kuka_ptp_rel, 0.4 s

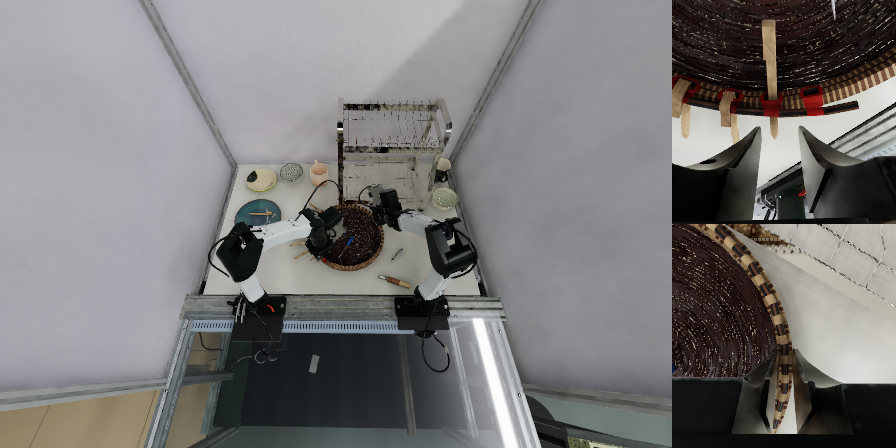R joints 21 97 50 -1 -1 -6, 378 -162 56, 63 27 -73, 44 -90 5, 14. L joints -48 98 66 -53 2 3, 191 95 70, 5 -9 -99, -78 -63 2, 35. Camera -190 -4 979, 50 2 -87, 1 -100 -2

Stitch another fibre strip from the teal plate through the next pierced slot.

R: GRIP(0.0)
L: PTP_REL {A1 0.01, A2 0.12, A3 -0.07, A4 0.27, A5 -0.04, A6 0.20}
L: GRIP(35.5)
